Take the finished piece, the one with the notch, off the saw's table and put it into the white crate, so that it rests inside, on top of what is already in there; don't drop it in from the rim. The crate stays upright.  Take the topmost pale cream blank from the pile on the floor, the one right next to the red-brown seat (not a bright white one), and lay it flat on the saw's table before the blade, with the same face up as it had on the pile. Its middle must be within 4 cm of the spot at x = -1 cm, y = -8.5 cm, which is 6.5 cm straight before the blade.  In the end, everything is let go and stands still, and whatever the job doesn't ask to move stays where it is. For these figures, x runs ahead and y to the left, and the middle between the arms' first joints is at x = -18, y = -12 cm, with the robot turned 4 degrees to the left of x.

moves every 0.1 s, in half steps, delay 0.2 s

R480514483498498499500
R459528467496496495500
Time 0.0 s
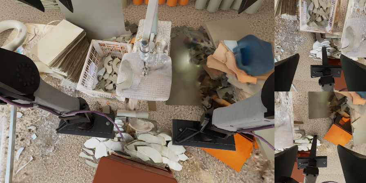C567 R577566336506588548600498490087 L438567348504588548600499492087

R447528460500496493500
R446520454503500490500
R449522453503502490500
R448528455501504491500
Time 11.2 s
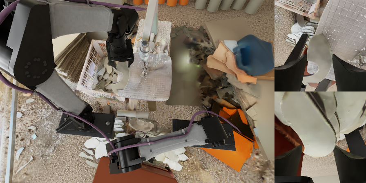C567 R517734247510600498549497587069 L477632339493598520599504516053

R495498497 L504492505
hold
hold
hold
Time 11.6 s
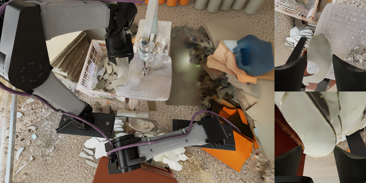C567 R515733247508600497549499587069 L477628342495597524599501515053

hold
hold
hold
hold
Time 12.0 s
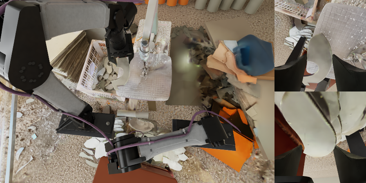C567 R515733247508600497549499587069 L478628342496597524599501515053

R500470500501500503490 L473500510
R501440503501498505490 L448500518502498501490
R497424501502498508490 L433500523
R489422498505498512490 L435514527
R492420498507496516490 L437532528501506503490
R497420501510496515490 L437546523498508503490
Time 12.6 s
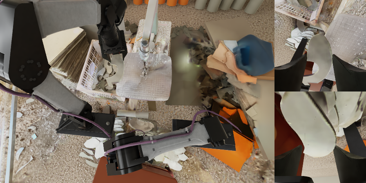C567 R516724247506600497549500587069 L470627346495597525598500519053

R497420498511496516490 L438566514492508505490
R494420499512496519490 L440582511487508506490
R491420499514498520490 L442586508485508505490
R490420501514498520490 L447586508488506505490
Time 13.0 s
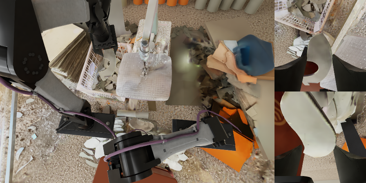C567 R515709247499600499546501589069 L460630356495595532598498520053

R490418501514498520490 L452588507488506505490
R492418502514498520490 L456590504486506504490
R491420507515498518490 L459594503487506502490
R490420508513498517490 L464596506490506501490
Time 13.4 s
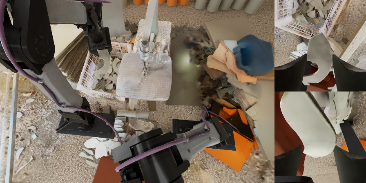C567 R514694246488599503543503590069 L451639363494594532598500519053

R488420509512498519490 L468594507490504501490
R484420511512496519490 L473598503489504503490
R485420514511496516490 L475596506490504501490
R483422518511494513490 L478594513493504500490
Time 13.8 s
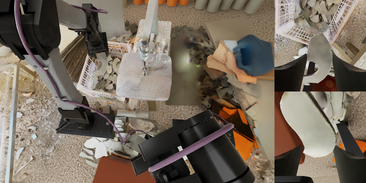C567 R513679246480598507541502591069 L444651368493595532598501519053

R480422523510492511490 L482592519
R478424529509490508490 L485592521497502501490
R473424530507490509490 L487592518
R460422532503488506490 L488594512
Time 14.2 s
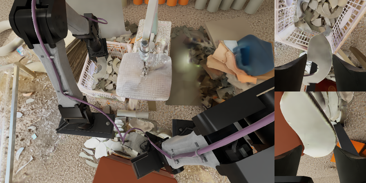C567 R513666249476597509538501592069 L440665372493595531598502519053

R455420534501486503490 L488596512
R456422535500484500490 L489596510496500500490
R461428538497482498490 L490598508
R465430544494482494490 L492600505
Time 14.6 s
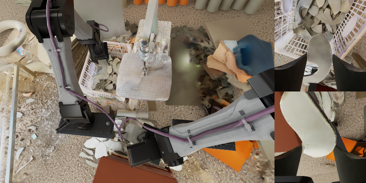C567 R511655255477597510537499593069 L438676377492594532598502519053

R467432548494482494490 L492600505496502500490
R470438554492480493490 L494600503
R473444561492478490490 L495600501495502501490
R476448565493478489490 L496600500
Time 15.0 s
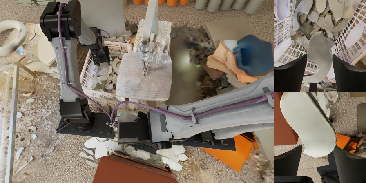C567 R509643264484598507534499594069 L436691382492594533598502519053

R477462570492476486490 L497602498497500501490
R481474575493476484490 L496604495
R486480578493478484490 L495604492
R487488581493478484490 L494606490495500501490
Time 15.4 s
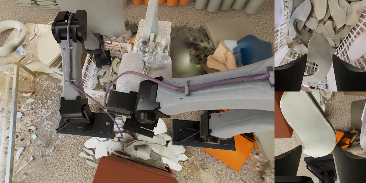C567 R507635276492600503529500596069 L435704387492594534598502519053

R485494584493478484490 L496606491
R487500585493480484490 L497606489
R490508584493480484490 L497604485
R490514580495482485490 L497598482
